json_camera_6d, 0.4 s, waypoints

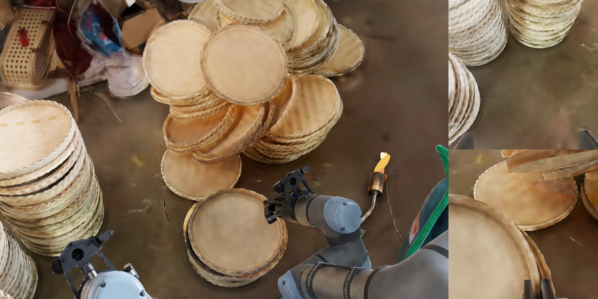R 120 141 1481, -46 0 89, 76 -52 39, 12. L -239 264 1026, -32 21 93, 78 -50 38, 88. Camera 1408, 0 -60 -80
{"right": {"position": [0.120, 0.141, 1.481], "rotation": [-0.456, -0.857, -0.240, 0.762, -0.516, 0.391], "gripper": 0.012}, "left": {"position": [-0.239, 0.264, 1.026], "rotation": [-0.541, -0.841, 0.004, 0.780, -0.500, 0.377], "gripper": 0.088}}

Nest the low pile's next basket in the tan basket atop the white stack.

{"right": {"position": [0.067, 0.065, 1.380], "rotation": [-0.483, -0.839, -0.252, 0.730, -0.544, 0.414], "gripper": 0.000}, "left": {"position": [-0.239, 0.264, 1.026], "rotation": [-0.541, -0.841, 0.004, 0.780, -0.500, 0.377], "gripper": 0.088}}
